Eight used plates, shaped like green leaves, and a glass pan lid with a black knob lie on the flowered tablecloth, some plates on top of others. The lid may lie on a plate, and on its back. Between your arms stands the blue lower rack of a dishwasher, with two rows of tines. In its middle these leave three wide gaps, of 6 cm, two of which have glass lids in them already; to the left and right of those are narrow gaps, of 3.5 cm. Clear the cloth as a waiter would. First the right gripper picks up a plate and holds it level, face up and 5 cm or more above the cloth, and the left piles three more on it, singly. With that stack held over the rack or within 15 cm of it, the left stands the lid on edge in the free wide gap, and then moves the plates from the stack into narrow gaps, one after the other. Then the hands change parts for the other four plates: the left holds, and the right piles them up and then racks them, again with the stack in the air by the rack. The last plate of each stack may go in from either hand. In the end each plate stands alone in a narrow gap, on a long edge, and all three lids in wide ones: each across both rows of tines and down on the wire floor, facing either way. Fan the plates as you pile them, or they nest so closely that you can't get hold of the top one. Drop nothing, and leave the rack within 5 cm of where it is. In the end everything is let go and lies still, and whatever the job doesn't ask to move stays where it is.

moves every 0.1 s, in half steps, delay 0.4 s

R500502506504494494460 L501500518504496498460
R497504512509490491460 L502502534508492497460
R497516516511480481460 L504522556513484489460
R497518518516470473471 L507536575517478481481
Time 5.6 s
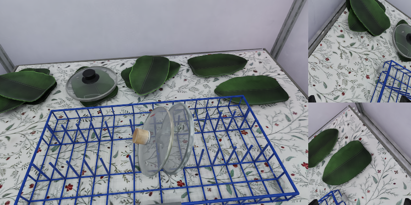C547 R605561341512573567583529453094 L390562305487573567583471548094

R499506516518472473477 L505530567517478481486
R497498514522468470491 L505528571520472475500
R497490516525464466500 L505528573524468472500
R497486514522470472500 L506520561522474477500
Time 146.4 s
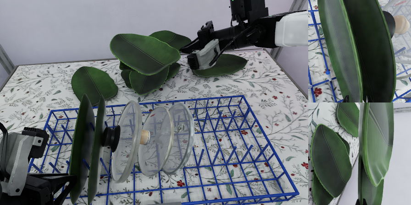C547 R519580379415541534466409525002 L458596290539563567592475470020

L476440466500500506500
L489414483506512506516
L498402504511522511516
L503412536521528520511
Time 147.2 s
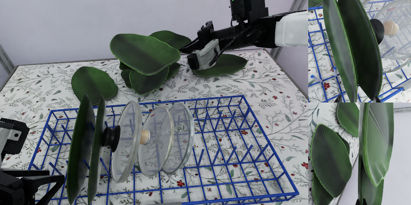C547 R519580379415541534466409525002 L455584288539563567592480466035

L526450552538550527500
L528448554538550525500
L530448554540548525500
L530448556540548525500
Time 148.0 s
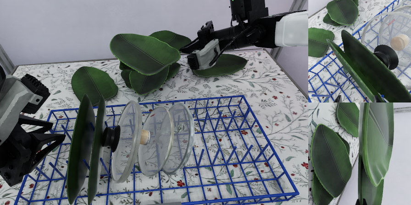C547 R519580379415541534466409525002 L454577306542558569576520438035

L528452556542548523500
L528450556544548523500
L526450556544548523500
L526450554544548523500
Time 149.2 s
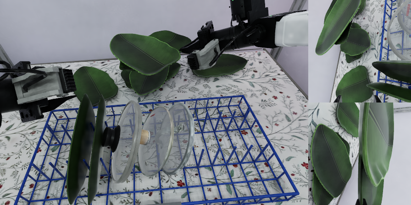C547 R519580379415541534466409525002 L455572332556548567516573434035

L519474547542544525500
L517476549542544525500
L516478551542544525500
L514476563539540521500
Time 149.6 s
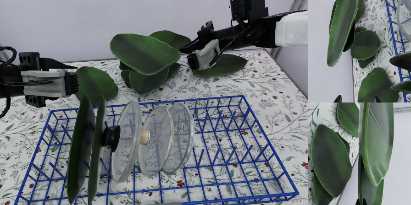C547 R519580379415541534466409525002 L455571340561545565494584447035

L513476569533534516500
L513476567527528512500
L513480541518522507500
L522488526510516503500
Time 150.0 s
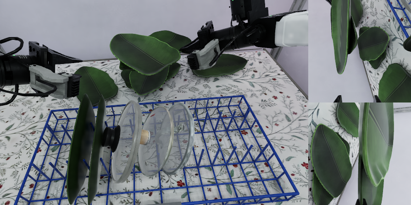C547 R519580379415541534466409525002 L455572349565544562473590464035

L527494518502512498500
L531498520500510496500
L531500520498508496500
L529498516498508494500
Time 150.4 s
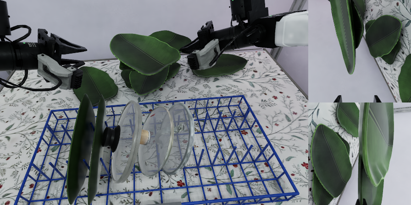C547 R519580379415541534466409525002 L455570359568541561463591479035

L529492514498508494500
L531488512500508494500
L533486512500506494500
L533490510498506494500
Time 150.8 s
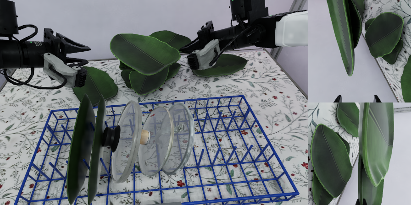C547 R519580379415541534466409525002 L456572363568542561462590480035

L531488508498506494500
L528488504498506494500
L522486502498506494500
L522486500498506494500
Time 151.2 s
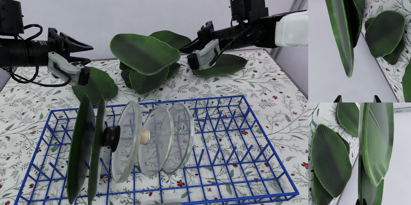C547 R519580379415541534466409525002 L457573365568542560462590480035

L522486500498506494500
L522486498498506494500
L520490495498504494500
L515496493496504494500
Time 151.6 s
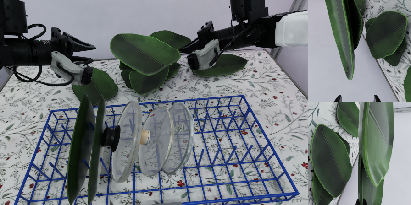C547 R519580379415541534466409525002 L458574366568542560462590480035

L510498495496504496500
hold
hold
hold
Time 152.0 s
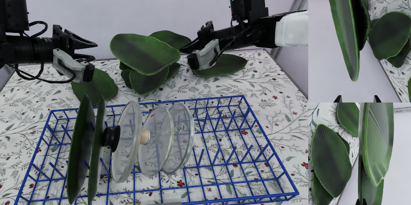C547 R519580379415541534466409525002 L461572367570540559463591481035

L496502500
L496502500
L496502500
L496502500
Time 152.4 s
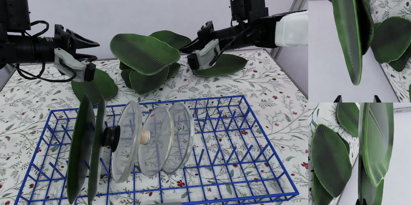C547 R519580379415541534466409525002 L461572366571540558464591481035

L496502500
L496502500
L496502500
L504506506
L511510513502498500500
L522518524
L534522531504500498500
L542518533
L542512531506500498500
L530498522506500498500
L521486516508498499500
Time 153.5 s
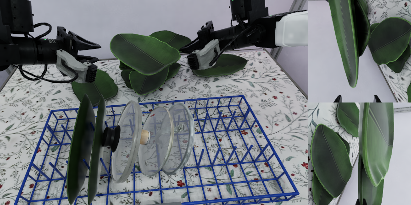C547 R519580379415541534466409525002 L462574368571541557464591480035

L511484511508498499500
L507484511506498498500
L509486509506498498500
L509486509506498498500
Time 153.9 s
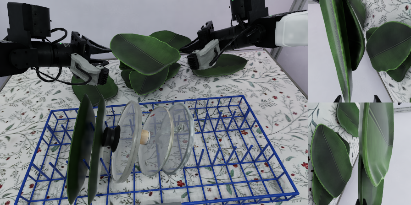C547 R519580379415541534466409525002 L468578371572541555464591480035

L509492509
L508496507
L515502515
L521508522502496500500
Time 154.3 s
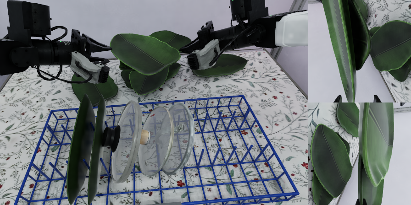C547 R519580379415541534466409525002 L468577371573540556464591480035

L528514528
L534518529
L523508520502498500492
L511498513504498498492
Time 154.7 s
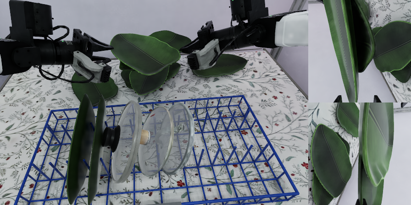C547 R519580379415541534466409525002 L469577372573540556464592481035

L501490508504498498467
L500486506504498498472
L500488506504498498485
L498496502
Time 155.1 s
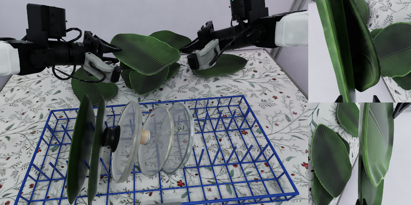C547 R519580379415541534466409525002 L474581375572540556464591481031

L498496502
L498496502
L498496502
L498496502
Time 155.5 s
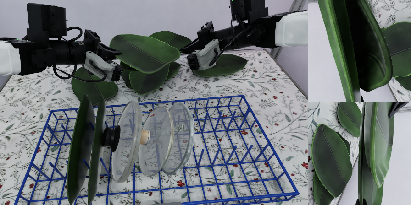C547 R519581379416542534466410525002 L474580376573539557465592482002

L494478496
L493460489
L489442489
L485424487
L485426487
L487430487
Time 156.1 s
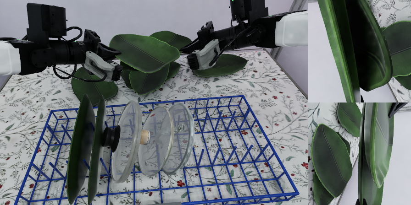C547 R519581379416541534466410525002 L474580376572539557465592482002

L491436489
R500504498 L493440491506502498499
R500506498 L492442493508502497499
R500504498 L492442493508502497499
